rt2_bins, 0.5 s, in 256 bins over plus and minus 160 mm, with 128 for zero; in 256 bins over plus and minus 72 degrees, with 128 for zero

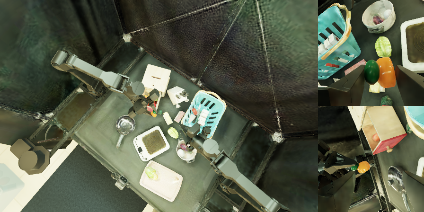R 73 -97 197, 17 91 -39, -29 -33 -90, 50. L 62 70 190, -1 -80 -61, -84 34 -43, 27. Camera -68 -57 971, 22 15 -96, 58 -82 0

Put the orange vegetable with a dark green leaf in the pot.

0 88 148 132 162 103 139 99 104 82 144 78 170 128 207
